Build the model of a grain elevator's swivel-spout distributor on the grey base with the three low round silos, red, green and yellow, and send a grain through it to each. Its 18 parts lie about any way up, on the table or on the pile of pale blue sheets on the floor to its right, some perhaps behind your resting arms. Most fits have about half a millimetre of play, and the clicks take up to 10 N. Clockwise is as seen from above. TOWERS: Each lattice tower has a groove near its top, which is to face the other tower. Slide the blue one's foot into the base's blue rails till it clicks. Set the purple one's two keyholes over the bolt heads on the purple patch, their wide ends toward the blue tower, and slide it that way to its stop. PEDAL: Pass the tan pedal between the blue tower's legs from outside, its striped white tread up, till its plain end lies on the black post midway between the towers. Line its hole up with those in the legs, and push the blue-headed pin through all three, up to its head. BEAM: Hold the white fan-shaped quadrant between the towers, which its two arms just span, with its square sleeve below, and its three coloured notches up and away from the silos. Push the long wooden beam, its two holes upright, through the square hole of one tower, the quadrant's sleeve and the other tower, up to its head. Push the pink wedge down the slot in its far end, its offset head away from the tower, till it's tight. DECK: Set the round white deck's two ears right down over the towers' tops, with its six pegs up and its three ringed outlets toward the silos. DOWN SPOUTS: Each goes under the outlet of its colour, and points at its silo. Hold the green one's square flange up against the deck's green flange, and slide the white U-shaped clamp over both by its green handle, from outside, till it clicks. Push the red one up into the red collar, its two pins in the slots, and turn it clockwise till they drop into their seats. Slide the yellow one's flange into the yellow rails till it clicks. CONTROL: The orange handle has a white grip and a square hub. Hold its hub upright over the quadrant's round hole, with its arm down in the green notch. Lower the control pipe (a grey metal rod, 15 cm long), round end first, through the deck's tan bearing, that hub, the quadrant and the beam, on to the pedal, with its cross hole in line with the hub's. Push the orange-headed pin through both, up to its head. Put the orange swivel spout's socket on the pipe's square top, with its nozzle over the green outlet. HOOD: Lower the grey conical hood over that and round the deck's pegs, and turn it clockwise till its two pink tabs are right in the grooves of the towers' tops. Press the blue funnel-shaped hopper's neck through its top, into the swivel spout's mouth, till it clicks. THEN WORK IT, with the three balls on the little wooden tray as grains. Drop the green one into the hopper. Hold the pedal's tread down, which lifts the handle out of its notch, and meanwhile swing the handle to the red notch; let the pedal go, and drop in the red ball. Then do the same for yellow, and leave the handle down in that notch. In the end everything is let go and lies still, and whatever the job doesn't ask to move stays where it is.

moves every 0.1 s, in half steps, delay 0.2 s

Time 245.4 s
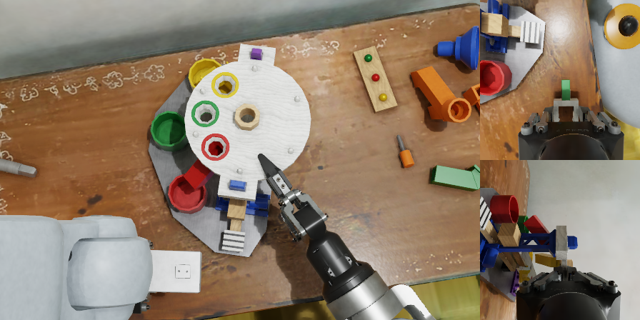C577 R501680293445500583500400500008e614653182 L461710255495600500499500400041e421555245

R500506500 L500510498e530494507
R502506500 L496510502
R502506498 L498512502
R500506498 L500514500
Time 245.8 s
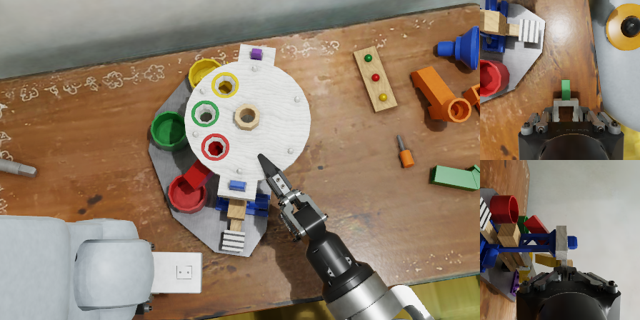C577 R501680293445500583500400501008e614653181 L461712255496600500500500400041e424556246

R500506500 L500508498
R502506500
R502506500
R500506500
